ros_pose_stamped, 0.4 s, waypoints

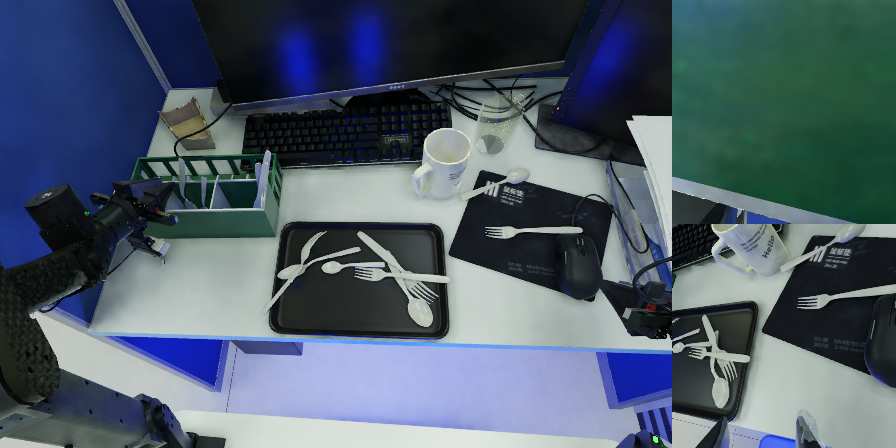R 208 -278 203, 67 45 -59, 16 -86 -48, 30. L 406 390 129, 88 -30 -37, 30 95 -7, 25. Camera -2 3 723, 49 11 -87, 7 -99 -9
right_pose: {position: {x: 0.2084, y: -0.2778, z: 0.2032}, orientation: {x: -0.892, y: 0.017, z: -0.369, w: 0.260}}
right_gripper: {position: 0.0305}
left_pose: {position: {x: 0.4056, y: 0.3897, z: 0.1295}, orientation: {x: 0.107, y: 0.820, z: -0.112, w: 0.551}}
left_gripper: {position: 0.0248}

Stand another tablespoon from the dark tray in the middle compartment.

right_pose: {position: {x: 0.2085, y: -0.2778, z: 0.2033}, orientation: {x: -0.892, y: 0.017, z: -0.369, w: 0.260}}
right_gripper: {position: 0.0301}
left_pose: {position: {x: 0.3651, y: 0.3906, z: 0.1618}, orientation: {x: 0.124, y: 0.831, z: -0.109, w: 0.532}}
left_gripper: {position: 0.0250}
